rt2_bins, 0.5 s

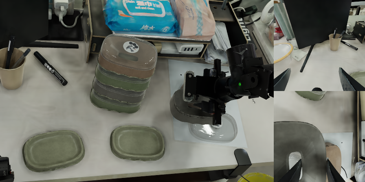R 408 -221 79, 45 23 -86, 89 -15 43, 41. L 244 328 142, 98 12 -13, 12 -99 -4, 88. Camera -105 192 772, 59 -27 -76, -17 -96 21

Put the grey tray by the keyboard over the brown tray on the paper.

0 147 102 124 127 127 127 180 128 128 128 128 128 128 0
